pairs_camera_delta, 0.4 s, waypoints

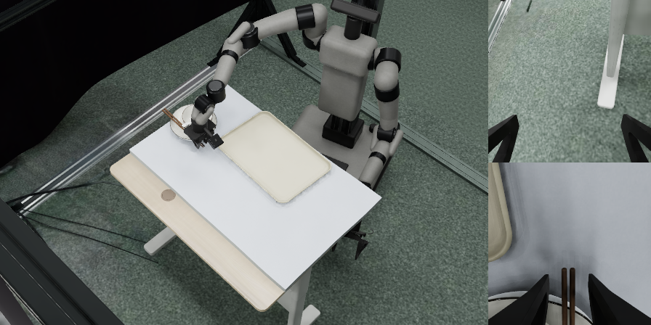R -158 -70 2233, 0 61 79, -75 53 -41, 34. L 377 336 2266, -24 97 8, -84 -25 48, 89. Base. Camera 1762, 0 -61 -79

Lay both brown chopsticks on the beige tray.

R: position x=+1 y=+2 z=+3 rotation rx=+0.0 ry=+0.4 rz=-0.2 grip=-1
